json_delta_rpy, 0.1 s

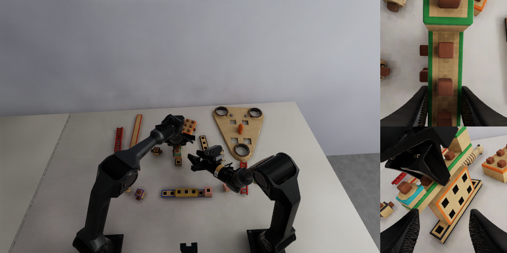R 348 -49 112, 68 68 -27, 55 -72 -42, 50. L 415 26 109, 27 -1 -96, -3 -100 1, 31. Camera -96 -35 887, 62 0 -79, -3 -100 -3

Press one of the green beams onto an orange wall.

{"left": {"position": {"x": 4.2, "y": 0.4, "z": 2.9}, "rotation": {"roll": -0.1, "pitch": -0.8, "yaw": -0.1}, "grip": 0.00}}
